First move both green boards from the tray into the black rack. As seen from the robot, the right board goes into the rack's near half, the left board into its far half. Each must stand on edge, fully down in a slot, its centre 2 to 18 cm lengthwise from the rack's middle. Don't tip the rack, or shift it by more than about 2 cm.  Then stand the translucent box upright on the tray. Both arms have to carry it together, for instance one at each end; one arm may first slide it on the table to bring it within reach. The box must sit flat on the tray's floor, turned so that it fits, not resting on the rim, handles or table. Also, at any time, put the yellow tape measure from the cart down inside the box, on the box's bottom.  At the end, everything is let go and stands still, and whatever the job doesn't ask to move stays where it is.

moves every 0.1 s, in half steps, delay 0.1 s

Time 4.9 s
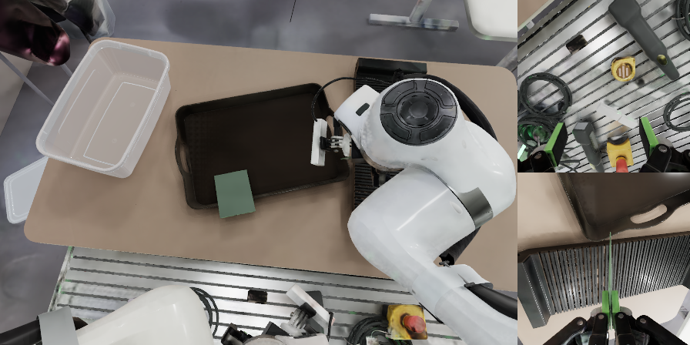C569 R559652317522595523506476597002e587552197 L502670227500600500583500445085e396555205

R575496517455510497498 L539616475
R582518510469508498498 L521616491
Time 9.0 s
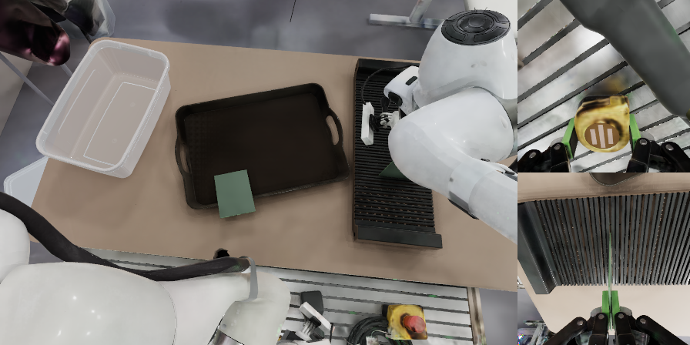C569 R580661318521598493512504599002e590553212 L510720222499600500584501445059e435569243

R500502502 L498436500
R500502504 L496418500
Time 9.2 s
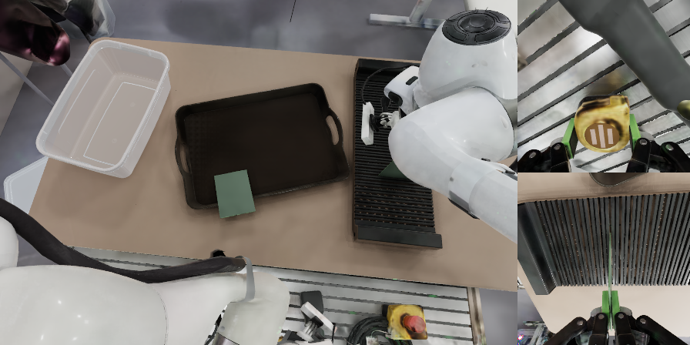C569 R580661318520598493512504599002e590553212 L511715222499600500584500445059e433567242

R498504502 L494412497
R500504502 L494414497
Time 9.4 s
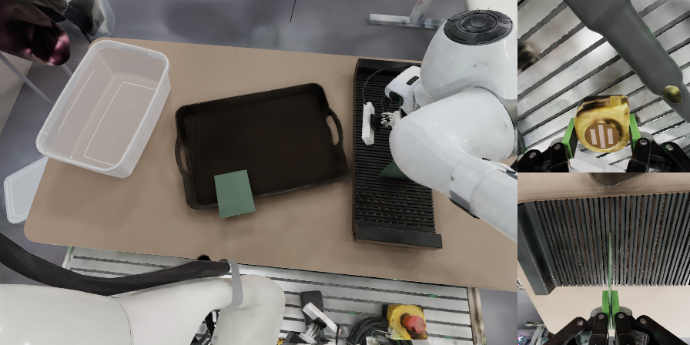C569 R580661318520598494512504599002e590553212 L511707222499600500584500445059e426563238

R500506502 L493436495
R500506502 L496452497
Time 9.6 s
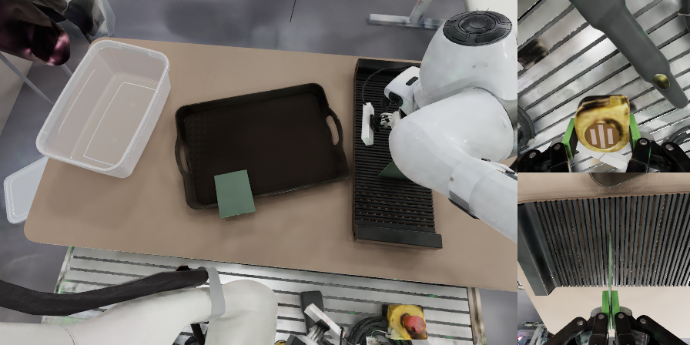C569 R580661318520598494512504599002e590553212 L510698221499600500584501445059e420559232

R500504502 L498482498
L500496500
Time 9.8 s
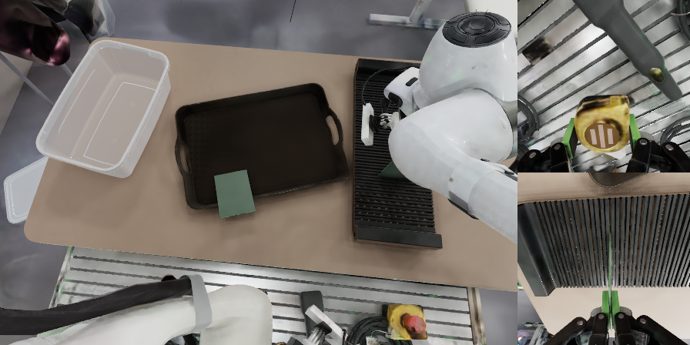C569 R580661318520598494512504599002e590553212 L510694221499600500584501445059e417557228

hold
hold
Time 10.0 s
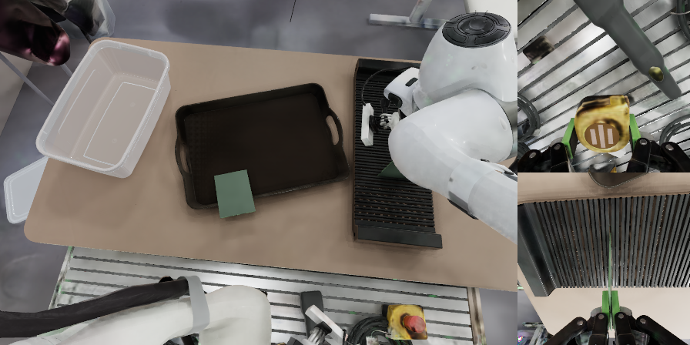C569 R580662318520598494512504599002e590553213 L510694221499600500584501445059e417557228

hold
hold
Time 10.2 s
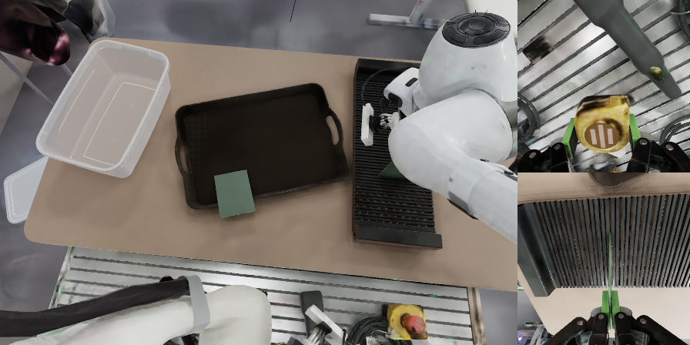C569 R580662318520598494512504599002e590553213 L510694221499600500584501445059e417557228

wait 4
L500476500
L500454500
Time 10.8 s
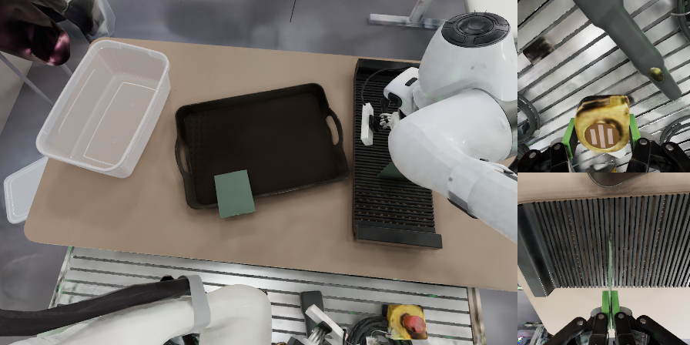C569 R580662318520598494512504599002e590553213 L510694221499600500584501445059e417557227

L496408500
L492384499
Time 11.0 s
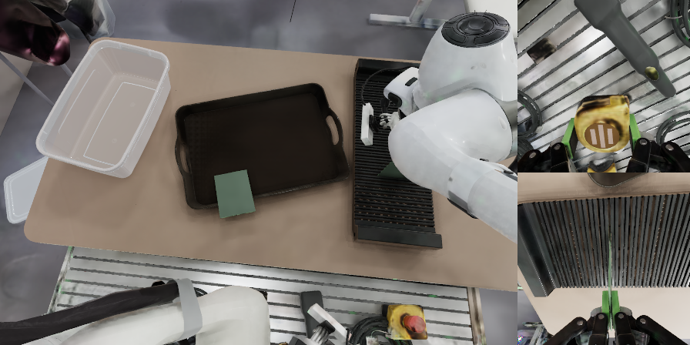C569 R580662318520598494512504599002e590553213 L511688221500600500584500445059e413556223

R500502500 L482368516500506500490
R500504500 L472372532498510500490
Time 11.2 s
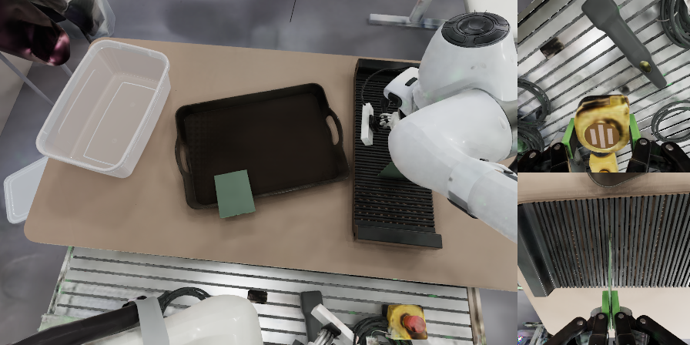C569 R580662318520598494512504599002e590553213 L510675222500600501583501445059e405555213

R500502500500500500540 L452396564496516500490
R500500500500500500540 L438418582496522502490
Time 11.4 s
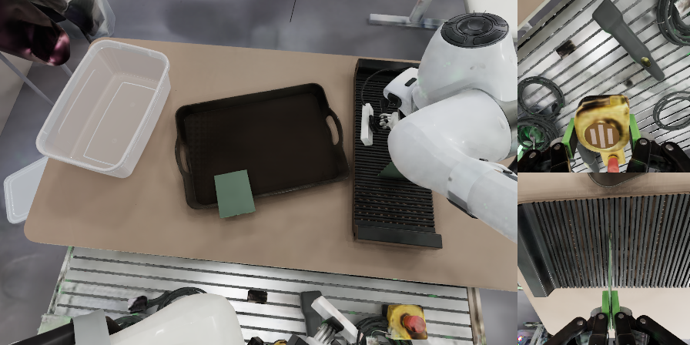C569 R580662318520598493512504599003e590553213 L507662227500600501581501441059e397555205

R500500500500500500538 L426458602498524500490
R500500500500500500529 L425480606498526500490
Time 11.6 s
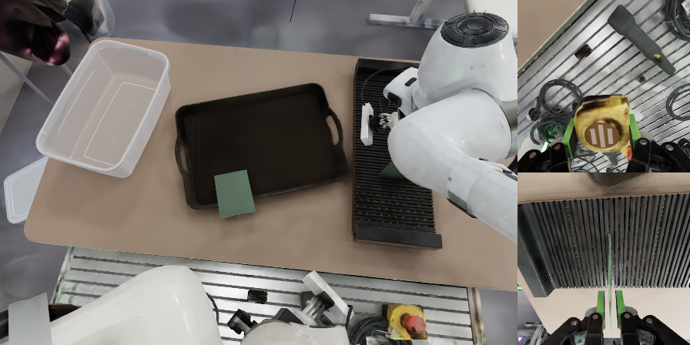C569 R580662318520598494512504599017e590553213 L500655237499600500576501435059e391556202

R500478500500500500521 L421498609500528500490
R500456500500500500512 L421498611500530500490
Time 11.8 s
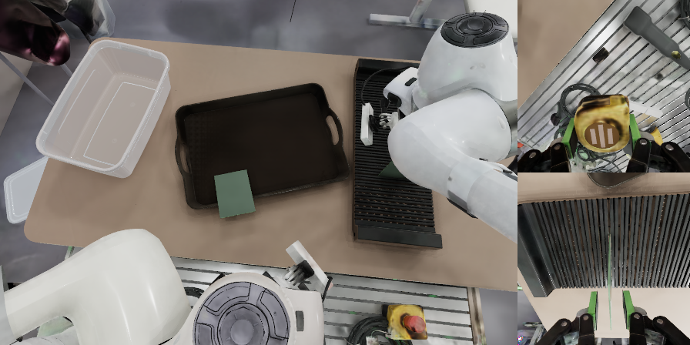C569 R580662318520598494512504599034e590553213 L492654248499600500569501428059e388556201

R476434489508496501500 L421496613500528498490
R451430478517494504500 L421498613498528498490
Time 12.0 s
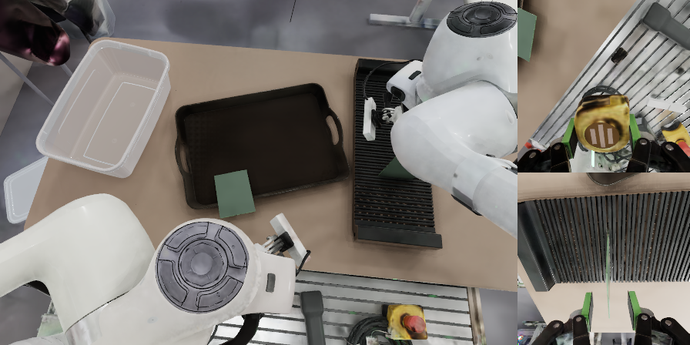C569 R580656319521598495512503599042e590553210 L484653260499600500561501421059e386556201

R408472461531490504500 L423498612500528498490
R387512454541490505500 L425498612500528500490
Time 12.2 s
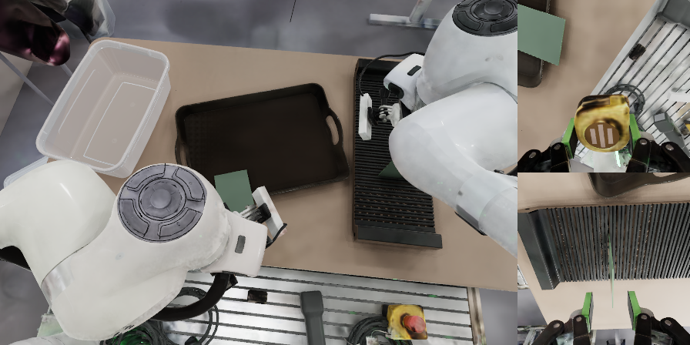C569 R573649317519598503509495600042e589552202 L476653272500600500553500415059e384556202

R375540451545488506500 L425500612500528500490
R381530452545488506500 L426500614498528500490
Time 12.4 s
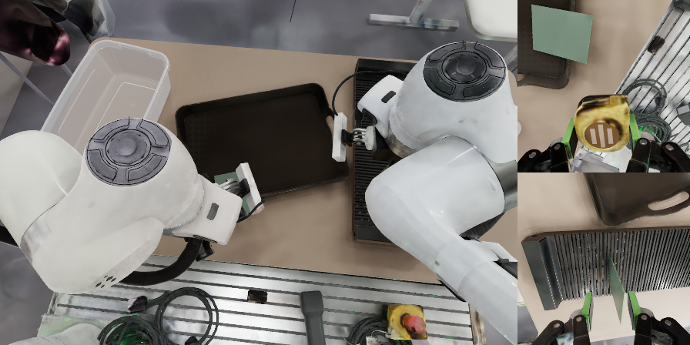C569 R560652312517597519505480598042e587553192 L468653284499600501544501410059e384556204

R384522458545488504500 L426498614498530498490
R382528456545488504500 L427496612500530498490
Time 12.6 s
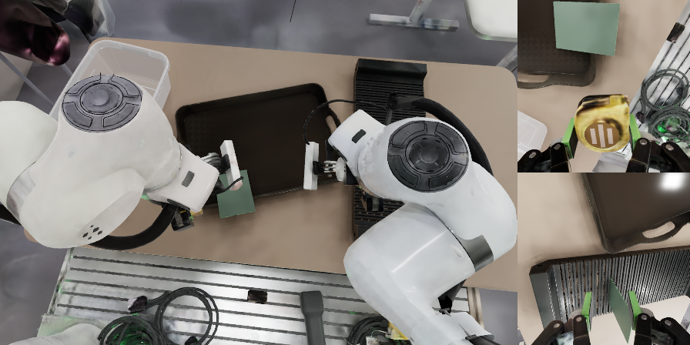C569 R547654307513593535501465594042e586554184 L460653296499600500534500406059e386555208

R382528456545488506500 L427498612500528500490
R384524460545490504500 L427498614500528500490
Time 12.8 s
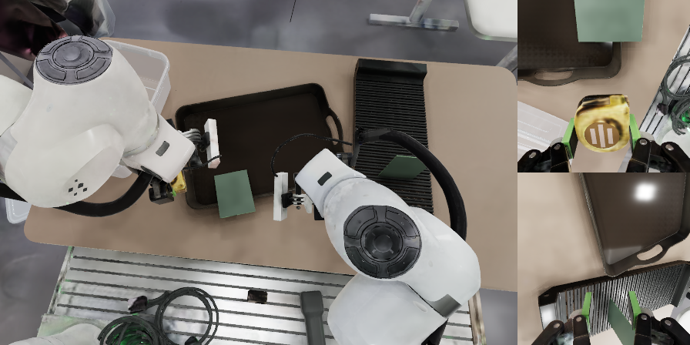C569 R534656302509586550497450587042e583556178 L452653308500600500524500403059e387554213

R384524460545490504500 L428498616498528500490
R384526460547490504500 L428496616500528498490
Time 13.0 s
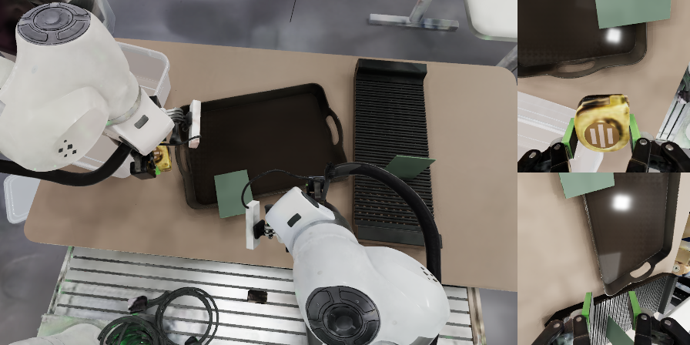C569 R521659298504577563495437577042e577559171 L444653320500600500514500401059e389553219

R384526462547490504500 L427496612500528500490
R382526462547490504500e390630391 L427496612500528500490
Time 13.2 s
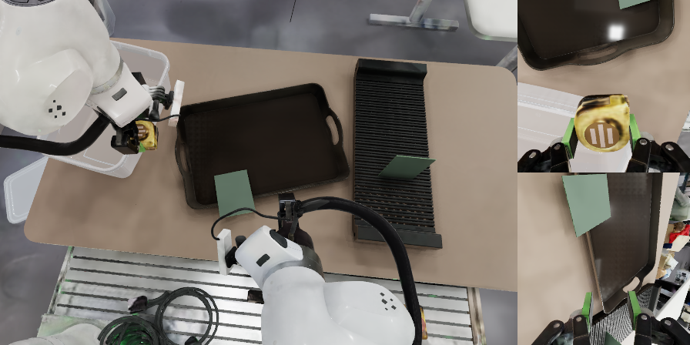C569 R509661293500566575493425566042e566567162 L436653332500600500504500400059e391553226

R392536473541490503500 L427498614498528500490
R407552483535492504500 L427496614498528498490
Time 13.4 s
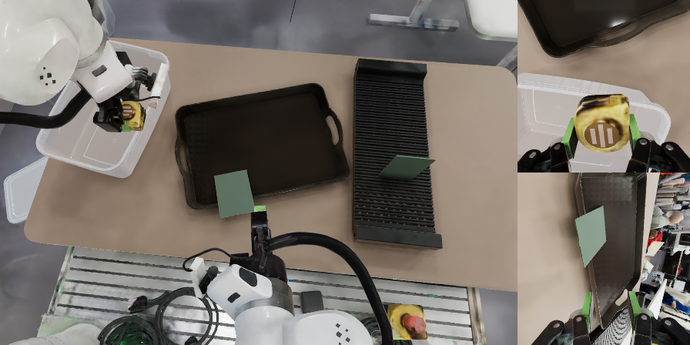C569 R496663289495553585492415553042e556581152 L428653344499600501494501400059e393554233

R452560506518496502500 L435494607498528496490
R480554519506500501500 L438494600498526498490
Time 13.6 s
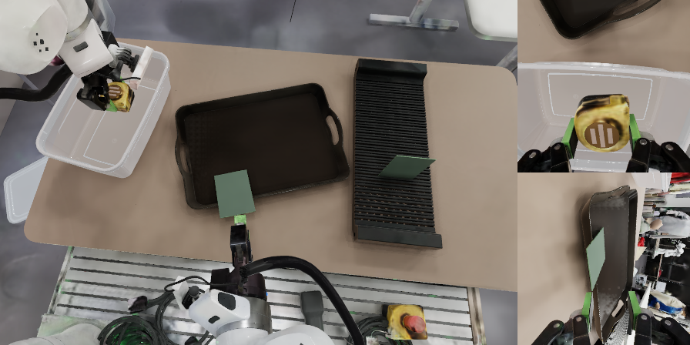C569 R488669287492543590491410543042e549594146 L420653356499600501483501401059e396556242

R502528518 L457496576498520498490
R499510508 L471498556498514498490
